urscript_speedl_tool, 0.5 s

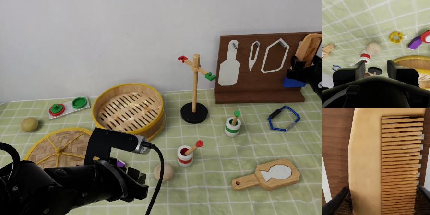R 391 394 572, 5 7 100, 100 0 -5, 54. L -88 415 233, 37 77 52, -90 16 41, 41. Camera 539, -5 70 71, 100 7 0

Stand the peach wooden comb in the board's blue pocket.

speedl(in_tool([-0.025, -0.001, 0.001, 0.00, 0.00, 0.00]), a=5) # right
rq_move(145) # right
speedl(in_tool([0.000, 0.000, 0.000, 0.00, 0.00, 0.00]), a=5) # left
rq_move(154) # left
